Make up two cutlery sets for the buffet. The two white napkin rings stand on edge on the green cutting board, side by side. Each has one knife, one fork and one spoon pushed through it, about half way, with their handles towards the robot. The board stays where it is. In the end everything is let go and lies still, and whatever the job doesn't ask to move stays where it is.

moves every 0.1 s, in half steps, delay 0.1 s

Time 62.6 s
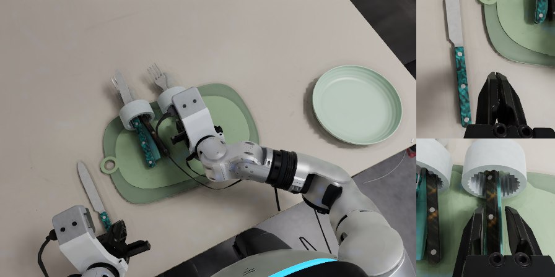C568 R490662326460555573588501548022e552633282 L464655272502570571592470527000e446606201

R513462495 L535478536512508486500
R523448492 L546490535508504492500
R543450496499496502505 L556506528
R558460501498494504505 L553518518
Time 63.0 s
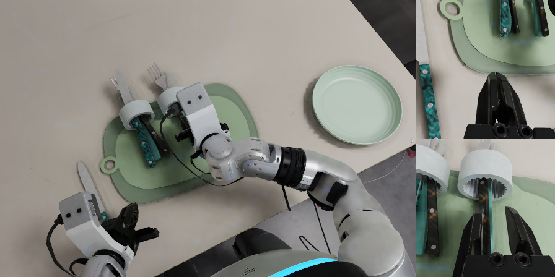C568 R495654326460555574588499548024e557632283 L473652279511564576590461520000e446613205

R555474503498494504500 L538514514
R551482502498494504505 L532510516
R560484506500494504505 L533506520
R570484510500496504500 L538504523
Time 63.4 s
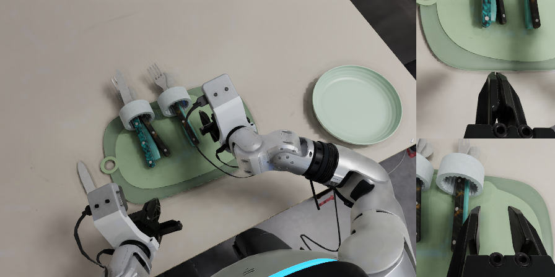C568 R507652328459554573587499550030e568628282 L481654282512566575590461520000e448625212

R569480512500494506505 L536508522
R568478513501494507505 L536508524
R570480514502496505500 L533506525
R568478513501496507505 L533506525
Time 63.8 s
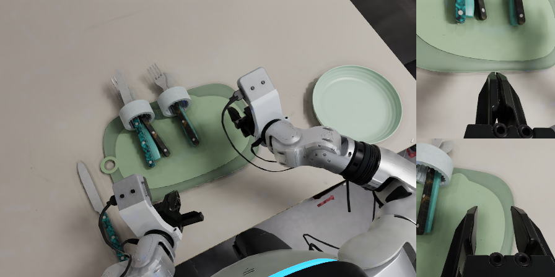C568 R521650329456554572585499553035e581622277 L490655285512566574590461520000e453634220

R571476517502496505505 L533506525
R571476517502498505500 L531504524
R562476517504498506505 L521502517
R556480517503500508505 L512500514
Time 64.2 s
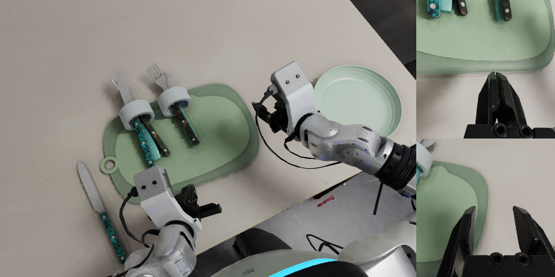C568 R533648331454553571584500555041e589615272 L496657288511566574590462520000e457639226

R547480517504500506500 L505498513
R541480517 L504496512
R534482517 L504496512
R530488512 L502494510
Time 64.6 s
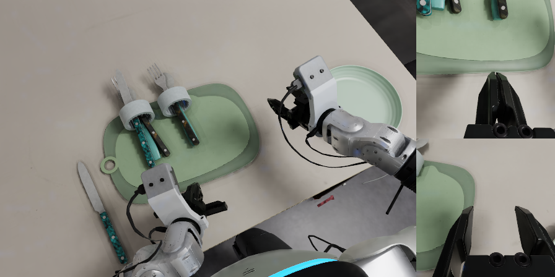C568 R540647332452552571583502556043e592611268 L498657289511567574591463520000e459640227

R526488511504502502500 L501494509
R524490510 L498492510
R525488513 L498492510
R525490513 L499494508
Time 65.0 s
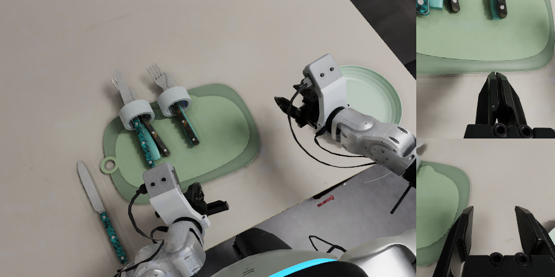C568 R542646333451551571583503556043e593609267 L498657289510567574591463520000e460640228

R526490511503502499500 L499494508
R520492510 L497494507
R514492508 L498496504
R510492508
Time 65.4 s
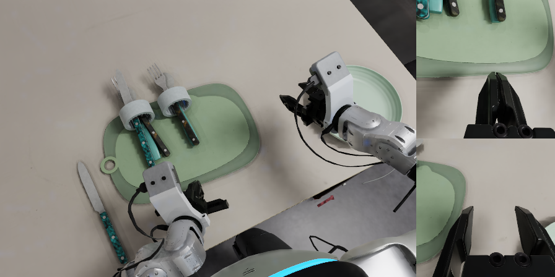C568 R544646333450551570583503556043e594608266 L498657289510566574591463520000e460640228

R510492506
R510494506
R510494506
R507496505
